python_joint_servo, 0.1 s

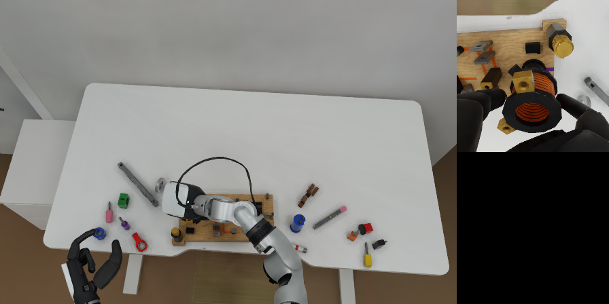R joints -57 -11 38 31 -63 -38 31, 362 82 126, 24 -6 -97, 8 100 -4, 56, tips -9 73 197, -14 149 199, -17 98 120, -37 101 116, -58 103 121. L joints 49 28 18 -19 -24 -20 11, 261 284 203, 92 -40 2, 39 91 15, 50, tips -6 70 202, -4 135 206, 5 92 124, 26 97 121, 46 101 126. Camera -3 -30 1193, 45 0 -89, 0 -100 0
right.servo_j([-1.004, -0.186, 0.671, 0.544, -1.099, -0.671, 0.536])
right.gripper.move(0.056)
right.move_thumb(-0.009, 0.073, 0.197)
right.move_index(-0.014, 0.149, 0.199)
right.move_middle(-0.017, 0.098, 0.120)
right.move_ring(-0.037, 0.101, 0.116)
right.move_little(-0.058, 0.103, 0.121)
left.servo_j([0.861, 0.487, 0.316, -0.330, -0.411, -0.341, 0.190])
left.gripper.move(0.050)
left.move_thumb(-0.006, 0.070, 0.202)
left.move_index(-0.004, 0.135, 0.206)
left.move_middle(0.005, 0.092, 0.124)
left.move_ring(0.026, 0.097, 0.121)
left.move_little(0.046, 0.101, 0.126)

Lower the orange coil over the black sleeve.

right.servo_j([-0.995, -0.186, 0.671, 0.542, -1.110, -0.661, 0.528])
right.gripper.move(0.010)
left.gripper.move(0.048)
left.move_index(-0.004, 0.136, 0.206)
